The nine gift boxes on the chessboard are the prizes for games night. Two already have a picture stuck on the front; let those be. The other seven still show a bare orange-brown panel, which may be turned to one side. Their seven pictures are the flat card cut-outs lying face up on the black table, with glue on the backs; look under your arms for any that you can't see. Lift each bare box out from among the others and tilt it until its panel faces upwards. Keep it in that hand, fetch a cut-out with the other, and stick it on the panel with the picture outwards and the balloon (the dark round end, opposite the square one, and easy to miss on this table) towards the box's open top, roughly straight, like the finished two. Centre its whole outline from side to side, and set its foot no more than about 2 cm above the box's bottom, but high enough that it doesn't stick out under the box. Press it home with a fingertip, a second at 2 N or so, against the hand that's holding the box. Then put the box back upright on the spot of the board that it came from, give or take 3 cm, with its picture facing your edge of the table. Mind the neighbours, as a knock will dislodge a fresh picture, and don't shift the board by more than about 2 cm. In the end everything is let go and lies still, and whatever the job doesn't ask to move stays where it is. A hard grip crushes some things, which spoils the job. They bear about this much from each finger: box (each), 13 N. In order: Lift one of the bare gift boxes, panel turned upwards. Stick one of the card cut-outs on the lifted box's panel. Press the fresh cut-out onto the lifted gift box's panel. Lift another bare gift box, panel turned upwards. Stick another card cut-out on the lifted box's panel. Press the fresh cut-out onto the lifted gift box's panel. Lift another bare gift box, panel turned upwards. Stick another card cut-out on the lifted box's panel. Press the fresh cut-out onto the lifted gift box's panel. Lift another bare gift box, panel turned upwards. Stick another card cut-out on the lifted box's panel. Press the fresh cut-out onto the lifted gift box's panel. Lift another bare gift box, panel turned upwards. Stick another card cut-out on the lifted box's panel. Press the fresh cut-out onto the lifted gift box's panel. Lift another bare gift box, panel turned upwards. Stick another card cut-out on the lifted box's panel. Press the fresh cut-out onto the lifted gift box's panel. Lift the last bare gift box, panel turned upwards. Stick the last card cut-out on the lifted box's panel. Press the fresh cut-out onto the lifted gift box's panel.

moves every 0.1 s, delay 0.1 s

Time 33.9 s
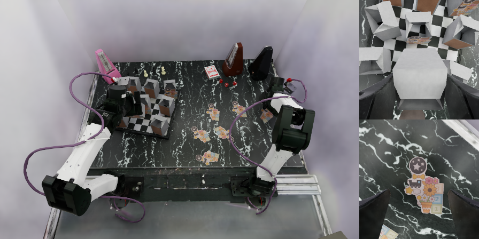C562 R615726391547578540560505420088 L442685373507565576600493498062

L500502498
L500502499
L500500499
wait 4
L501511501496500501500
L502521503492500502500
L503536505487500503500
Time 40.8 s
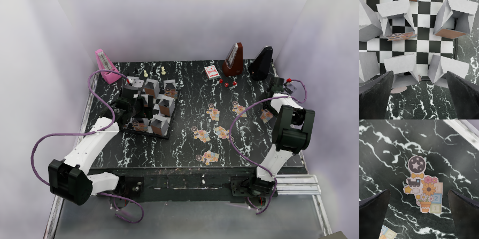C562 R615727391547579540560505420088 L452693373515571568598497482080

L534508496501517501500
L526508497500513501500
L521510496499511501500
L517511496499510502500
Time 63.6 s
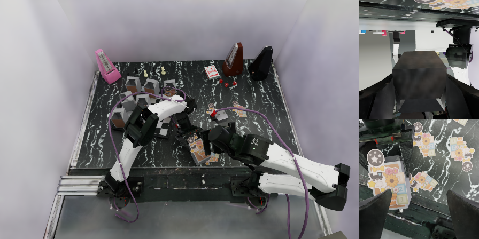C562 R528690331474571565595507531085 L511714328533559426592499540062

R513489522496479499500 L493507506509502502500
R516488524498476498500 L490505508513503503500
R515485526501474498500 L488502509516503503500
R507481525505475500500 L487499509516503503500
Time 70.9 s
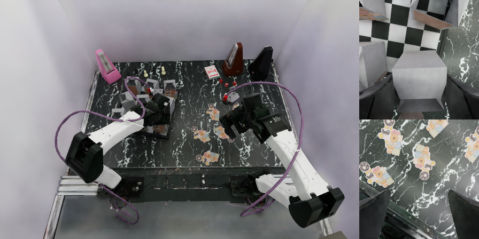C562 R549689348467578553580493560088 L468711369501582557600500499062

L501515499496500502500
L501515498496500502500
L501513498496500502500
L501512499496500502500
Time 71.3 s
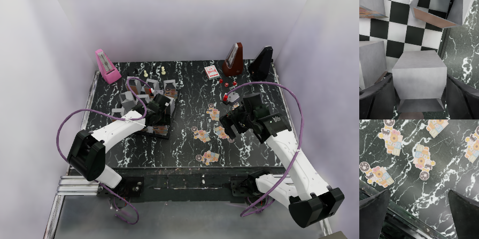C562 R549689348467578553580493560088 L468713369499583555600502499062

L501511498497500502500
L501509499
L501506499
L501506499
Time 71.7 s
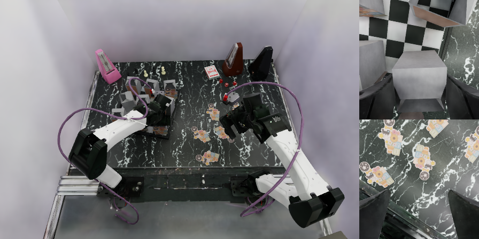C562 R549689348467578553580493560088 L468715369499584554600503499062

L501506499
L501506499
L501505499
L501504499
L500502499
L500503499
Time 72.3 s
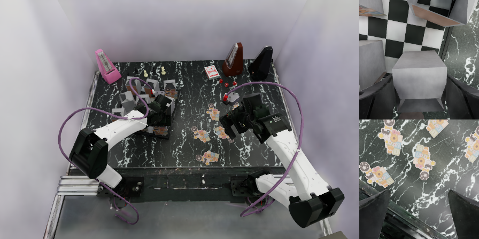C562 R549689348467578553580493560088 L468716369498584553600503498062

L500502499
L500502499
L500502499499500500519
L500502499499500500519
L500501499499500500515
L500498500
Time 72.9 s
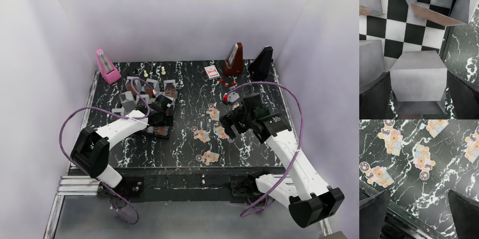C562 R549689348467578553580493560088 L468717369497585553600504498080

L500496500
L500497500
L500496500
R494504499501497501500 L500495500
R489509497501495502500 L500494501501499498500
R479518495503490503500 L501488502503499497500
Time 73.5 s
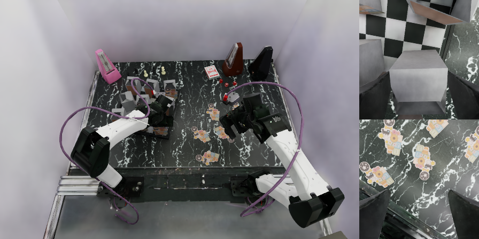C562 R549689348467578553580493560088 L468717369497586552600504498080

R471527493504485504500 L501482502505500496500
R463532489504481505500 L502470502508500494500
R460531489506479506500 L501460502511500492500
R464523493506482507500 L501463502510500492500
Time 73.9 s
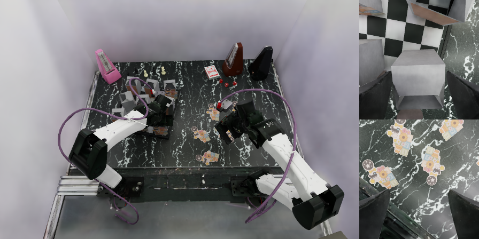C562 R544696346462578550574493567088 L468715369499585553600503498080

R466524491506482506500 L500462501511500492500
R467525489506483506500 L499463500511500492500
R468528486505482505500 L499464499510500493500
R470531482503482504500 L491470500507500495500
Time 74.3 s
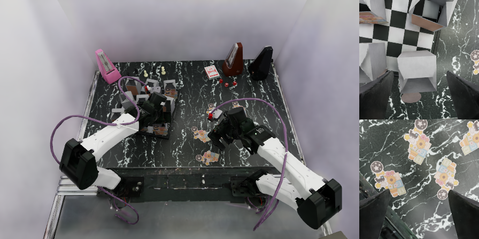C562 R535704343452575545562493578088 L469704369506579562600495498080

R473531481502483504500 L485478502503501498500
R475531480502483503500 L481485503500502500500
R478534479500484502500 L470487510500503501500
R481533479500485501500 L464484514501504501500
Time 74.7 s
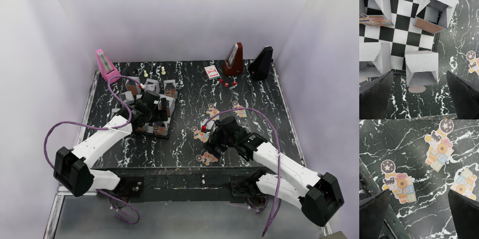C562 R527715336444574536548493588088 L464698368508576564600491498080

R484527482500487501500 L467481515503505500500
R487522484500489502500 L466481516505505501500
R489517487500491502500 L467482517506506502500
R490516487500492502500 L466483518506506503500
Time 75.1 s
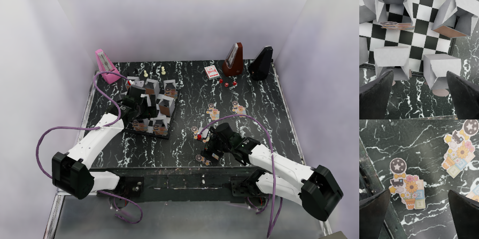C562 R524722332441575530539493592088 L453696372507577563600491500080

R492513489500493501500 L462484520508505503506
R495510490500495501500 L462484520509505504506
R497508493500496501500 L463484521510505503505
R498507493499497501500 L462488518509504505500
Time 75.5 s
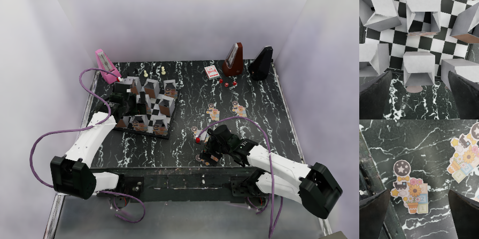C562 R522724331440575529535493593088 L440695376504577564600494500085

R499508493499497501500 L461493516508504506500
R499508492499497501500 L462496513507504506500
R499507493499497501500 L474497511506504505500
R498503495 L479498509506504504500
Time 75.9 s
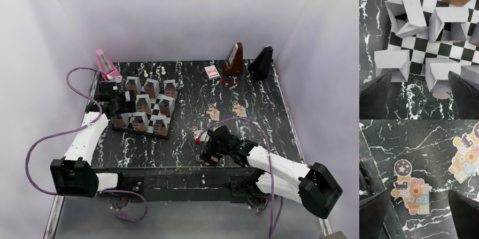C562 R522725330440575528535493593088 L429695379501575566600498501086

R497499498 L483500509505504504500
R498498500 L481502508505503504500
L480501507504502504500
L485500508504502503500
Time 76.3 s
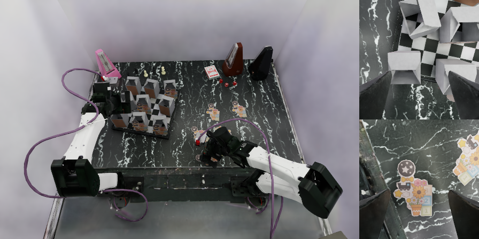C562 R521726329438574526533494594088 L422697379499575567600501501086

L488500508504503503500
L489501508504503502500
L489503507504502502500
L489503507503502502500
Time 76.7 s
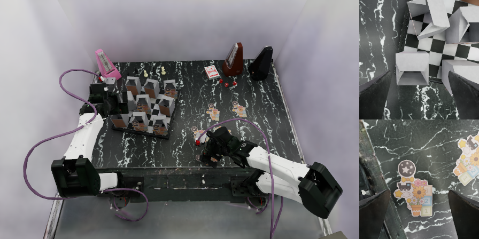C562 R521726329438574526532494594088 L418697380498574567600503501086

L490503507503502502500
L492500508503502502500
L494500508503502502500
L496500507503502501500
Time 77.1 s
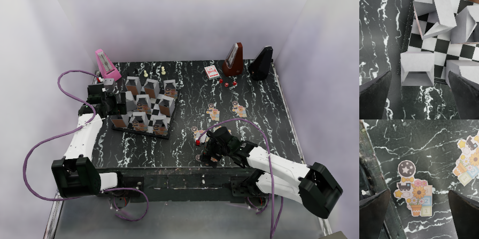C562 R521725329438574526532494594088 L416698379497574567600503501086

L497500507503502501500
L497500507503502501500
L497500507503502501500
L497500506502502501500
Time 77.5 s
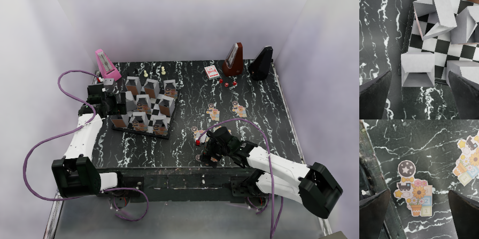C562 R521725329438574526532494594088 L416698380497574567600504500086

L498500504
L499500502
hold
hold
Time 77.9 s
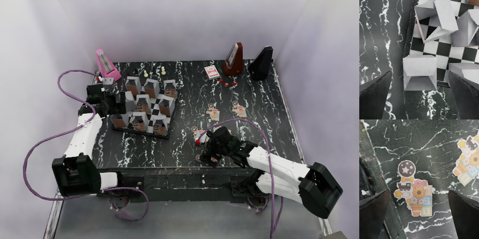C562 R521725329438574526532494594088 L415698381497573569600505499086

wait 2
R500505498498499498500 L500505500498499500500
R499508496497499497500 L499510502497499499500
R501514495495499495500 L499520502493499499500
R502517495494499494500 L499528502491499499500
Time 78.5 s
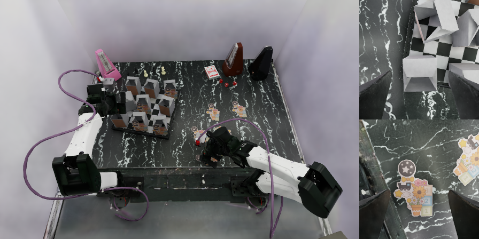C562 R522727329439575525532494594088 L415700382498573568600504498086

R502513496495499495500 L499521501493499499500
R501511496496499496500 L500519501493499499500
R501509497496499496500 L500516500495499499500
R501509497496500496500 L500516500495499499500
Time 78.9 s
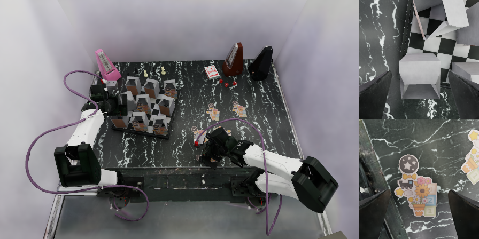C562 R523731328442579522532497595088 L415708382498579561600503498086

R501510496496499496500 L500515500495499499495
R501507497497500497500 L500513499495499499495
R500506497497500498500 L500511499496499499493
R501506497497500497500 L500508499497499500493
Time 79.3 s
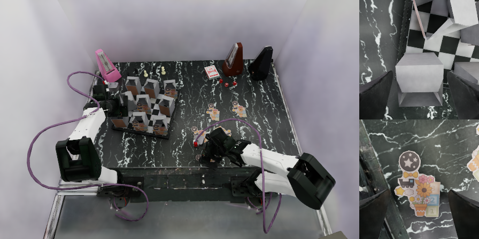C562 R523733327445581519532499595088 L415712382499582557600503498082

R503508495497500496500 L500505500498499500494
R504508494496500496500 L500505499
R505508494496500496500 L500505499498499500500
R505507495497500496500 L500504499
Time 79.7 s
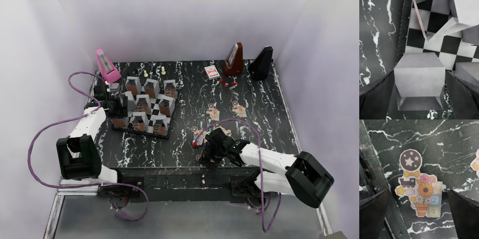C562 R524734326446582518531500595088 L415714382499583556600503498076

R504506495497500497500 L500503499
R504505496498500497500
R504505496498500497500
R503505496498500497500
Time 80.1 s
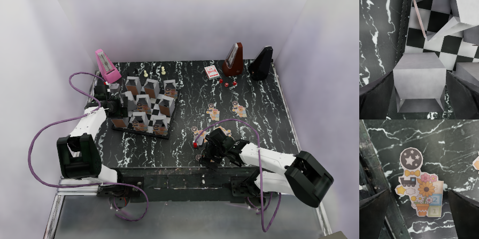C562 R524735326447583517531501595088 L415715382499584555600502498076

R503505496498500497500
R503505496498500497500
R504505496498500498500
R503504497497500498500
R503504497497500498500
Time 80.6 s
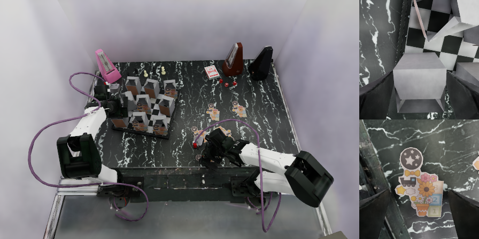C562 R524735326447583517531500595088 L415715382499584555600503498076

R503504497497500498500
R503504496497500498500
R503504496497501498500
R503504496497501498500
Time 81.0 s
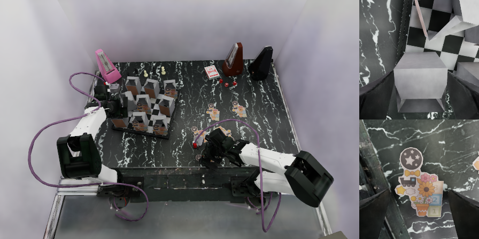C562 R524735326447583517531500595088 L415715382498584554600503499076

R503504496497501498500
R503504497497500498500
R503504496497500498500
R503504496498500498500 L500498501500500500495
R503504497 L500498501500500500495
R503504497498501498495 L500498501500500500493
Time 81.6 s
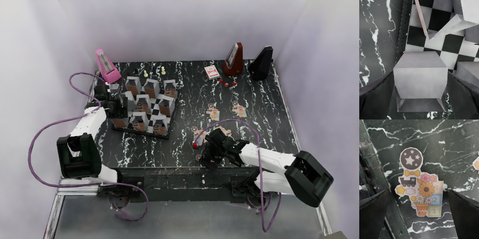C562 R524735326447583517531500595088 L415715381498584554600503499074

R503504497498501498495 L500498502501500500493
R503504496498501498493 L500498502501500500493
R503504496498501498493 L500498502501500500493
R503504497498501498495 L500498502501500500494
